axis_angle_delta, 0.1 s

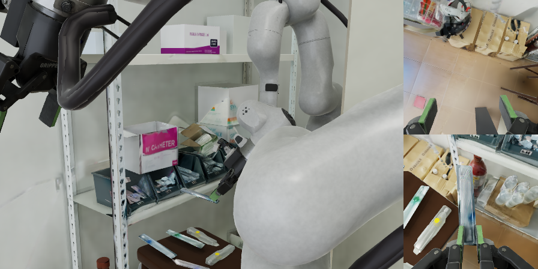R 302 -194 822, 64 9 -76, 15 -99 0, 21. L 345 531 1168, 47 3 -88, -1 -100 -3, 91. Camera -48 917 1265, 33 -92 -21, -94 -34 0

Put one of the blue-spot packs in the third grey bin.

right position: 1.0 -4.5 0.7; rotation: -0.07 -0.06 -1.00 9.0; gripper: 0.0
